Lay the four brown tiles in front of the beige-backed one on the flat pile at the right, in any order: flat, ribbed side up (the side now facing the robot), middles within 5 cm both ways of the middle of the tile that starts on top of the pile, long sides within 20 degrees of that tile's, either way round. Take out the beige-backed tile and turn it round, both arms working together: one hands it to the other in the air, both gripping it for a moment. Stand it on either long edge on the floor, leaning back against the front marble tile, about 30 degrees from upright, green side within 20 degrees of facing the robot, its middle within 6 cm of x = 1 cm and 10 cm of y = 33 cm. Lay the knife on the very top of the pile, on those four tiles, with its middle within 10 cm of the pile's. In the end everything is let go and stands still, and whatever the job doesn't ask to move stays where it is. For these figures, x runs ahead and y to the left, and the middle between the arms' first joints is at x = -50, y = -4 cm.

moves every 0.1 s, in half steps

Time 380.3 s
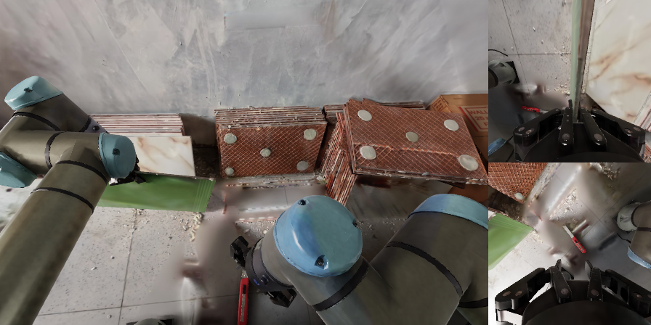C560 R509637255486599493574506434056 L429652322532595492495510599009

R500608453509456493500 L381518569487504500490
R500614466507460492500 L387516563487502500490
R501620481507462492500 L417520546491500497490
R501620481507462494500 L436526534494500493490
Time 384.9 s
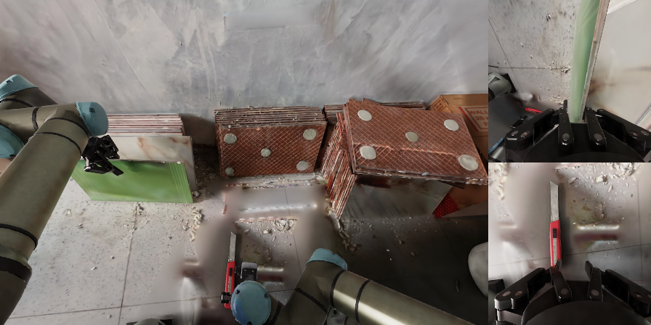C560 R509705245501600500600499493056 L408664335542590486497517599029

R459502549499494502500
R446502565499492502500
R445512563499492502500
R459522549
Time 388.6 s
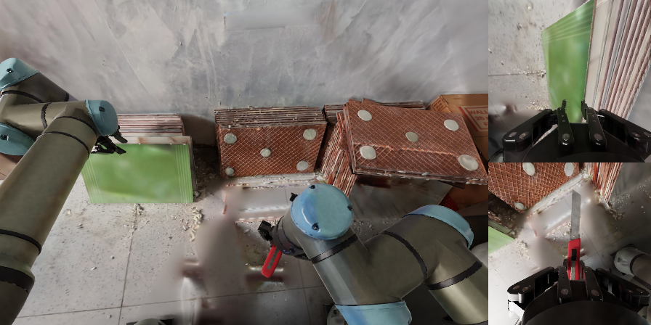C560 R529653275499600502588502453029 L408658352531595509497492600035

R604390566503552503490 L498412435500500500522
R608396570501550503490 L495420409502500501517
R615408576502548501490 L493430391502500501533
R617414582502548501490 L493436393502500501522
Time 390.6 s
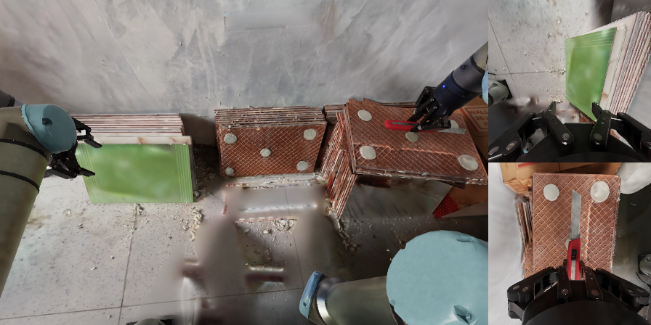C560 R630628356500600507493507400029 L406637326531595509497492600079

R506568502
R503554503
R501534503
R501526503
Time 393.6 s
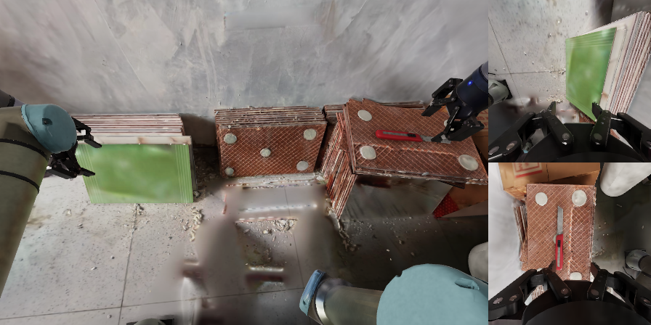C560 R626612343500600507492507401079 L406637326531595509497492600079

R495484485
R496490492
hold
hold
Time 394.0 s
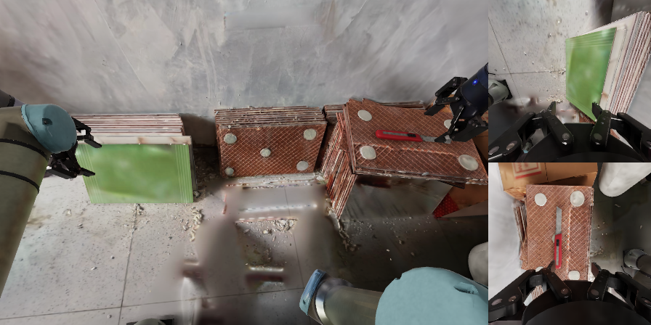C560 R626611341500600507492507401080 L406637326531595509497492600079

hold
hold
hold
hold
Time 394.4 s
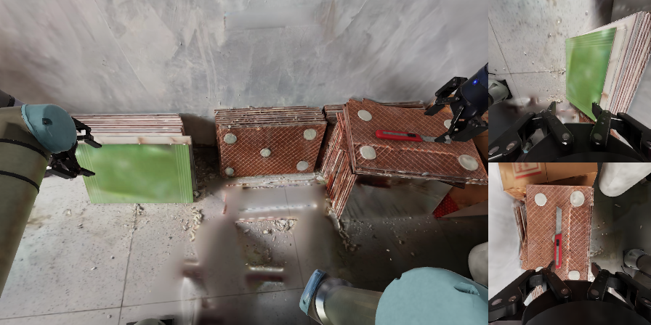C560 R626611341500600507492507401080 L406637326531595509497492600079

hold
hold
hold
hold
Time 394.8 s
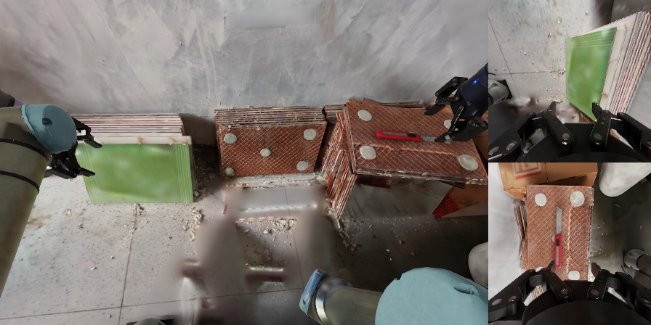C560 R626610341500600507492507401080 L406637326531595509497492600079

hold
hold
hold
hold
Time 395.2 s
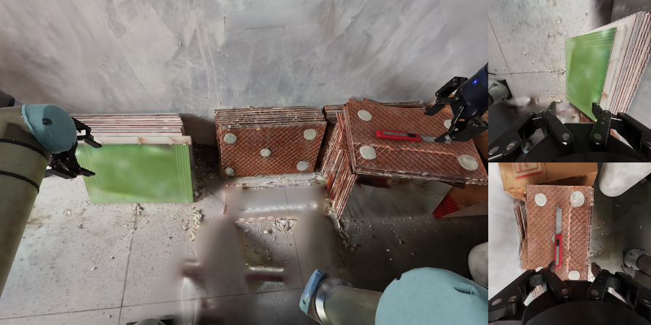C560 R626610341500600507492507401080 L406637326531595509497492600079

done
